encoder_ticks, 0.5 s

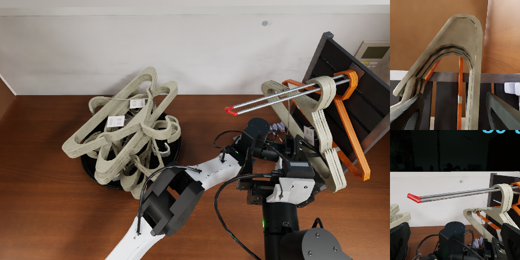R joints 55 37 30 22 58 -12, 244 -152 364, 99 -6 14, -6 -100 0, 95. L joints -46 153 119 32 57 88, 350 -325 166, -24 -97 0, -5 2 -100, 66. Camera -7 -7 779, 60 2 -80, 1 -100 -1
2679,2473,2390,2301,2706,1907,95,1519,3785,3402,2416,2700,3054,66

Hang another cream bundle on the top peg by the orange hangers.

2679,2473,2390,2301,2706,1907,95,1610,3635,3183,2435,2775,3075,66
